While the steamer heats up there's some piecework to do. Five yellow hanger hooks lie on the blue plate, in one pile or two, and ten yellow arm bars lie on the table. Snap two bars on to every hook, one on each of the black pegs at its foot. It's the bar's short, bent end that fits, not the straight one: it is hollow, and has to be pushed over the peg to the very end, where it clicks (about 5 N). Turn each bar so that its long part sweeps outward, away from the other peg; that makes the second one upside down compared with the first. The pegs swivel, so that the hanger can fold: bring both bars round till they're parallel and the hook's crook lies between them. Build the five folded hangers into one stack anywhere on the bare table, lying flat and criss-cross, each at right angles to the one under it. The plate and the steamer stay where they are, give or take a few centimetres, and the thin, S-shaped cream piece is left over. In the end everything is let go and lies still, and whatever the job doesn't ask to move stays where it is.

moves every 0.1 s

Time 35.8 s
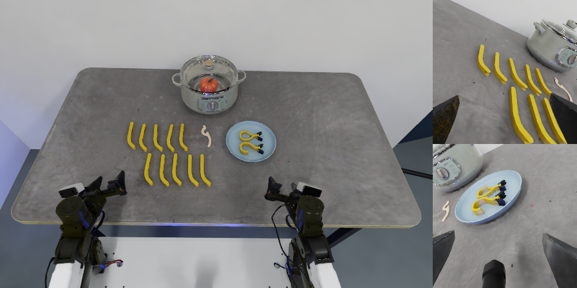C555 R555690347483536592589546498088 L418686349516525596589454498088

R495502508497492485494 L506503509496506515495
R490504516494485469494 L513506519492511530495
R486499524495476457488 L517502528494518542490
R486496528496471453491 L516499532496522547493
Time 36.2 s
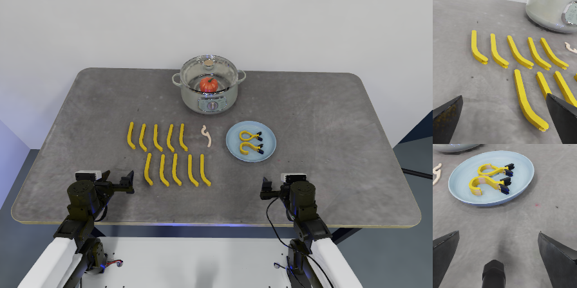C555 R551693351481551584598517512079 L423690354519542589597480489081

R485498529495466452488 L517501532495527547490
R485501527495464453492 L518504531494530547493
R485504526494460455488 L518507530493534545490
R486507524492459457492 L517510528492535543493
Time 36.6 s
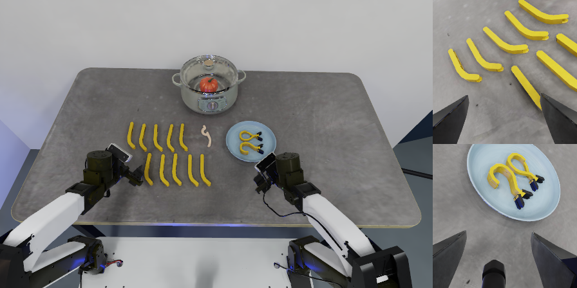C555 R544693363481571568571462559063 L431692368519564574577536448067

R485507523491456460488 L518511526492539540490
R485507522491454462492 L518511525491541539493
R485508521490451465488 L519512524491543536490
R485509519489449467492 L519513523490545534493
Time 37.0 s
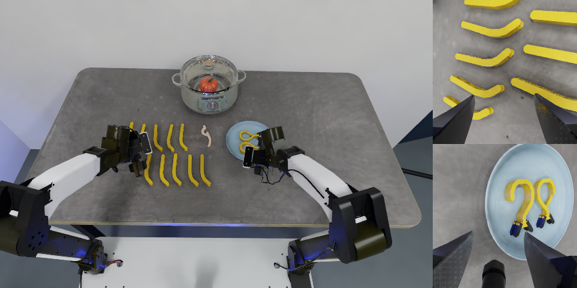C555 R539695372484584552515450585050 L437694378519579559528553420057

R485509518488447470488 L518513522490546532490
R485509517487446473492 L518513521489548530493
R485509517486445476488 L517514520488549527491
R485510516485444478492 L516515519487550526494
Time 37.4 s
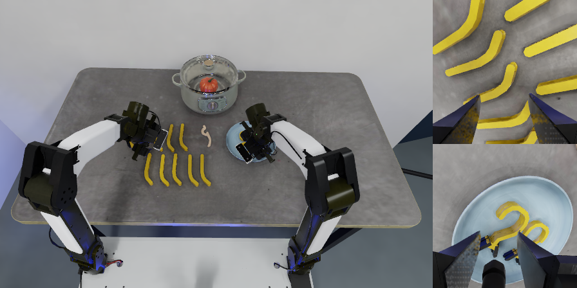C555 R533697382490595531443469576036 L445698389515591538460541418045

R485511514484443481489 L515515517486552523491
R486511513482443483492 L515515516485553521493
R489510509482450487491 L515515515484553518490
R493510505483457490494 L514515514483554517493
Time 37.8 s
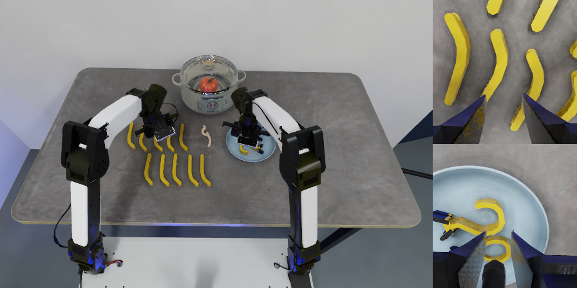C555 R526699392497600508402496519022 L453701402507599515407512464032

R498508497488474494500 L511514509483547513493
R502506492492489497500 L508514504483541511500
R503504492495497498500 L502511496487524507500
R502505494496499499500 L497509488491511504500
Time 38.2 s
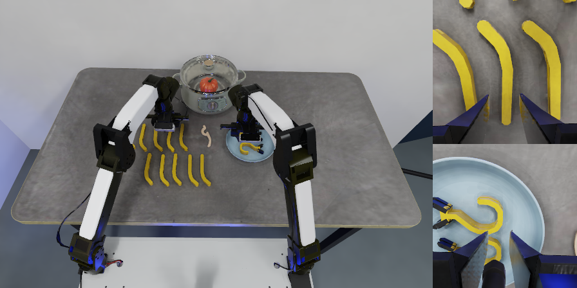C555 R526699392499600502400499502020 L456705406500600501400500505027

R502506494496500499500 L496505490494503502500
R501506494496500499500 L498504494497501501500
R501504496497500499500 L498505494497500501500
R500502498 L498505495497500501500
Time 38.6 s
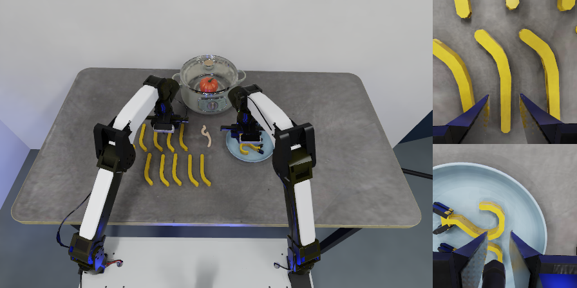C555 R526700391500600499400500502020 L456705405500600498400500506027

L498502497
L499502497
L499502498
L500501499
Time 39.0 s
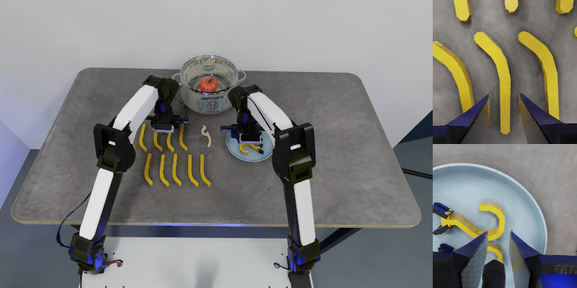C555 R526700391501600499400501502020 L456705404499600498400499506027

hold
hold
hold
hold
R500506500 L499509498496501500500
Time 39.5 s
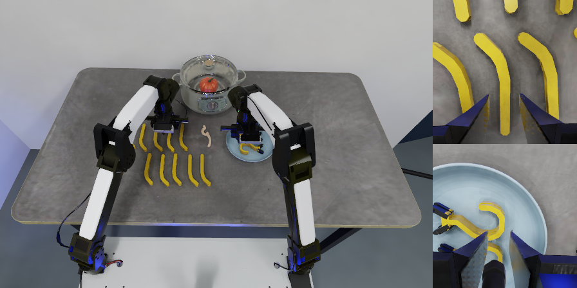C555 R526701391501600499400501502020 L456706404499600497400499506027

R499512500 L499518495492503501500
R498516500 L499520493492502501500
R498516501 L499515494495501500500
R498513501 L500506499
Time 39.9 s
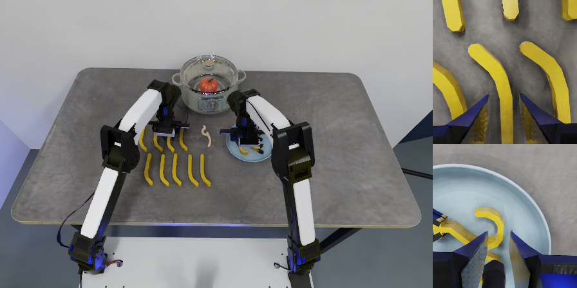C555 R526705390501600498400501502020 L456712402497599489400498509027

R498512501 L500503501
R499508501
R499506501 L500499502
R499503500
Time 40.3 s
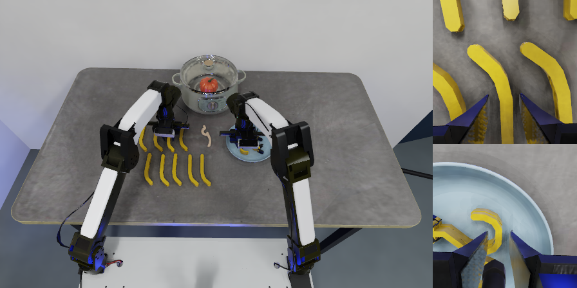C555 R526708391501600499400501502020 L456713402498599489400499509027

R500503500
R500502500
hold
hold
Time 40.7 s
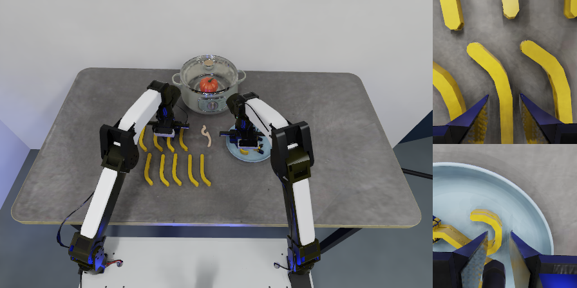C555 R526708391501600499400501502020 L456713402498599489400499509027

hold
R500501500500501500479 L500500500500500500473
R500501500500501500479 L500499500500500500473
R500501500500500500492 L500500500500500500487
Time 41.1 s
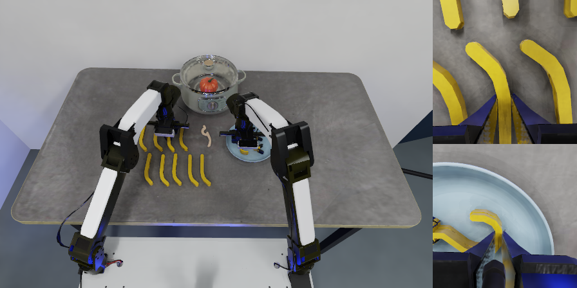C555 R525708391500600499400501503006 L456713402499599490400500509012

R500500500500500500495 L500500499500500500489
R500500500500500500495 L500500499500500500489
R500500500500500500495 L500500500500500500489
R500486499 L502479496505494498490
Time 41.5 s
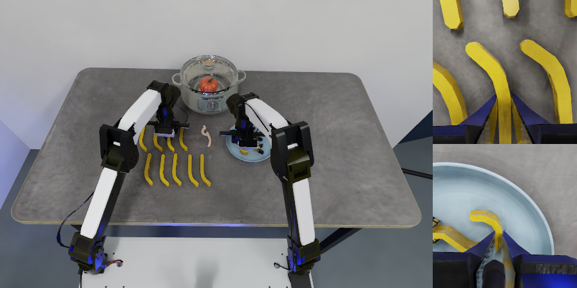C555 R525708391500600499400501503006 L456713402499599490400500509012

R500472499501502501495 L503458493511487496490
R494465494503517507495 L509453487514469490490
R489465488505532514495 L514463481514454483490
R485474485504543520495 L518476475508447478490
